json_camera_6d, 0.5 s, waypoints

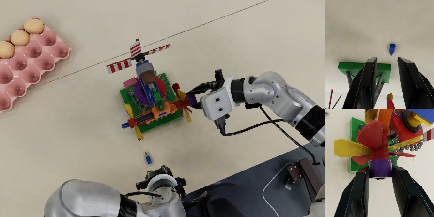R 67 -21 755, -79 13 59, -33 -91 -25, 24. L -13 142 770, -13 -19 97, -93 35 -6, 24. Camera 829, 0 -28 -96
{"right": {"position": [0.067, -0.021, 0.755], "rotation": [-0.508, 0.397, -0.764, -0.333, -0.909, -0.250], "gripper": 0.024}, "left": {"position": [-0.013, 0.142, 0.770], "rotation": [0.329, 0.917, 0.227, -0.935, 0.350, -0.058], "gripper": 0.024}}

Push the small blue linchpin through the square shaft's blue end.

{"right": {"position": [0.067, -0.021, 0.755], "rotation": [-0.507, 0.398, -0.765, -0.335, -0.908, -0.251], "gripper": 0.000}, "left": {"position": [-0.025, 0.137, 0.782], "rotation": [0.322, 0.911, 0.259, -0.928, 0.358, -0.105], "gripper": 0.023}}
